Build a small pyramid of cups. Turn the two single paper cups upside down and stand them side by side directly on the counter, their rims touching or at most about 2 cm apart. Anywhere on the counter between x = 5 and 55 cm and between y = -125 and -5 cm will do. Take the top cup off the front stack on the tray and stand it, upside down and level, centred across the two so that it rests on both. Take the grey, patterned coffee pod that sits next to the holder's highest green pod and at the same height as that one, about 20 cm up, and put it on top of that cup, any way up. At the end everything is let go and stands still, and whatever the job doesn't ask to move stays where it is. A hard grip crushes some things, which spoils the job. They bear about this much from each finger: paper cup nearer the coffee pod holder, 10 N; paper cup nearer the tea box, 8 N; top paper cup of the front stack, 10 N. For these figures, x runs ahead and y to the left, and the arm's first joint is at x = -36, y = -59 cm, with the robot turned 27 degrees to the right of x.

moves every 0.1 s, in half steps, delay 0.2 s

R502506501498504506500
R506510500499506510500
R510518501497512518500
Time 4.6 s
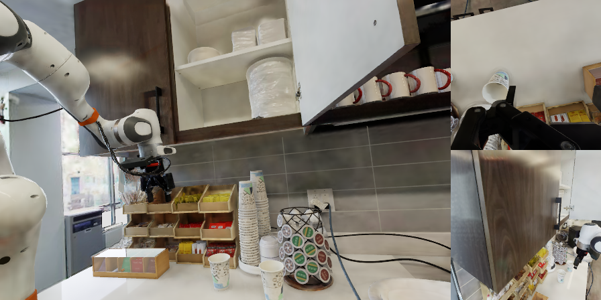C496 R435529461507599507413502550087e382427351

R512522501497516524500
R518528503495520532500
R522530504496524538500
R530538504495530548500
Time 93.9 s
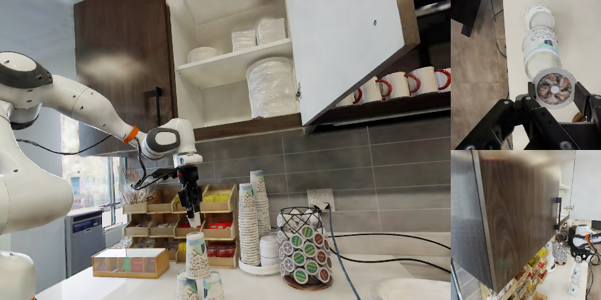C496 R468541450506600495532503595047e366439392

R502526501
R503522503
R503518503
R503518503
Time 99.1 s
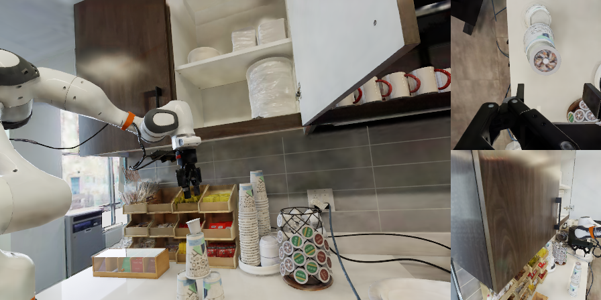C496 R468525449506600496531502595070e362439388

hold
hold
hold
hold
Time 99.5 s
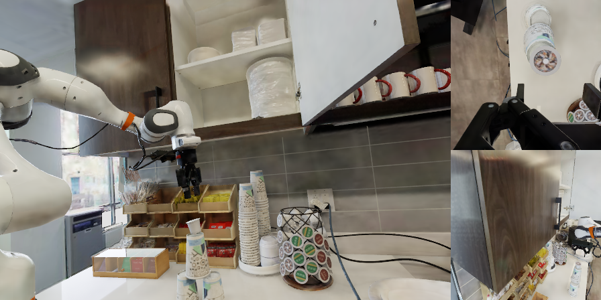C496 R468525449506600496531502595070e362439388

hold
hold
hold
hold
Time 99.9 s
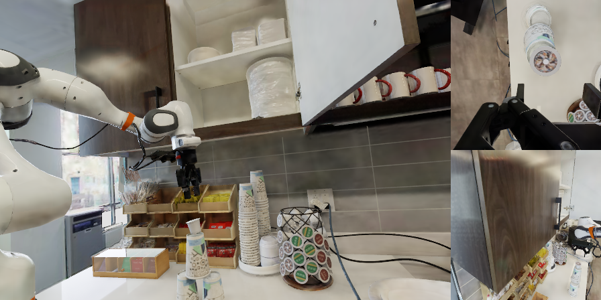C496 R468525449506600496530502595070e362439388

hold
hold
hold
hold
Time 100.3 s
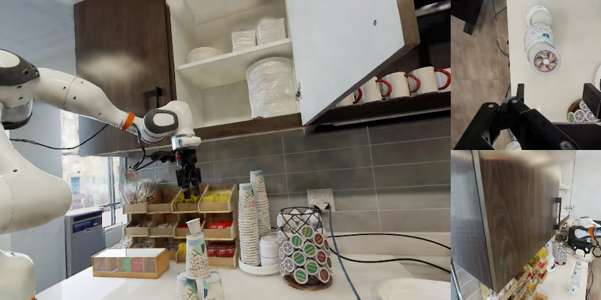C496 R468525449506600496531502595070e362439388

done
